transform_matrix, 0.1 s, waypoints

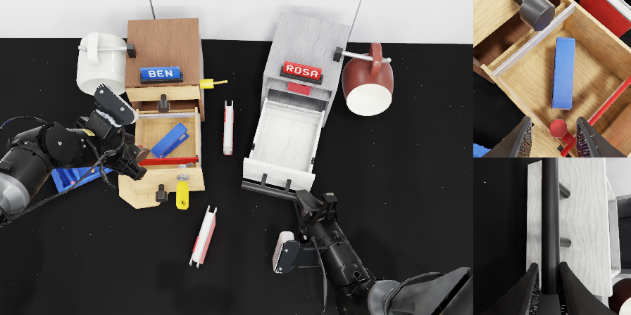R 303 -133 51, 86 30 -40, 46 -13 88, 13. L 388 155 99, 39 -39 -83, -68 -73 2, 33. Camera 22 -14 884, 40 -1 -92, -2 -100 0
right matrix: -0.212 0.456 0.865 0.303 0.945 -0.131 0.300 -0.133 0.250 0.881 -0.403 0.051; gripper: 0.013
left matrix: 0.617 -0.682 0.393 0.388 -0.557 -0.731 -0.395 0.155 0.556 0.025 -0.831 0.099; gripper: 0.033

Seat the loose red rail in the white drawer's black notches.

right matrix: -0.209 0.463 0.861 0.304 0.944 -0.136 0.302 -0.134 0.257 0.876 -0.409 0.050; gripper: 0.000
left matrix: 0.617 -0.689 0.382 0.387 -0.566 -0.725 -0.392 0.153 0.547 0.026 -0.837 0.097; gripper: 0.000
